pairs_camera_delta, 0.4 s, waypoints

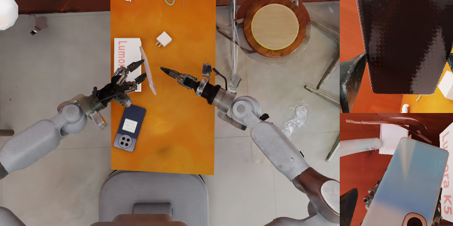R -18 -145 1086, -88 -46 12, 18 -9 98, 88. L -83 -154 1108, 81 -59 7, 20 38 90, 73. Camera 1254, 0 -6 -100

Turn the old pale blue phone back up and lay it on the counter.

R: position x=+3 y=+6 z=-12 rotation rx=+15.2 ry=+2.6 rz=-5.6 grip=+1 | L: position x=+9 y=+13 z=-10 rotation rx=-13.9 ry=+6.1 rz=+6.6 grip=-41
